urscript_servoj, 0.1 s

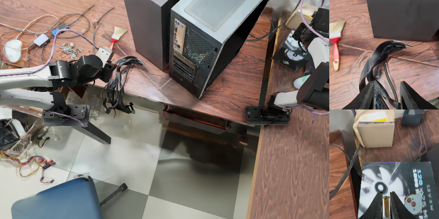R joints -20 72 47 -18 9 9, 333 -621 178, 62 -40 -67, -54 -84 0, 7. L joints -71 57 36 -24 -28 -25, 171 232 172, 65 -43 -63, -55 -84 0, 26. Camera -287 -6 979, 30 1 -95, 1 -100 -1
servoj([-0.3420, 1.2638, 0.8260, -0.3135, 0.1657, 0.1532]) # right
rq_move(234) # right
servoj([-1.2319, 1.0018, 0.6336, -0.4191, -0.4946, -0.4430]) # left
rq_move(181) # left

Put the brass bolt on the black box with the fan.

servoj([-0.3531, 1.2954, 0.7733, -0.2278, 0.1543, 0.1459]) # right
rq_move(247) # right
rq_move(180) # left
